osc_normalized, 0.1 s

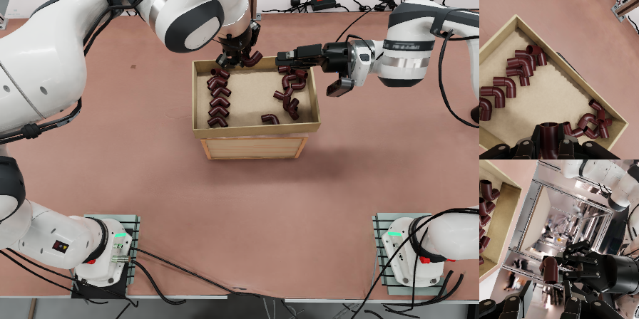R 431 -62 419, -1 100 2, -35 -2 94, 40. L 434 36 415, 20 -14 -97, 69 -68 24, 23. Camera -55 34 1047, 32 2 -95, -1 -100 -2

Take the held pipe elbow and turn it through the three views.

[0.000, 0.000, 0.000, 0.000, 0.000, 0.000, 0.09, -0.003, -0.001, -0.001, 0.000, 0.000, 0.000, 1.00]
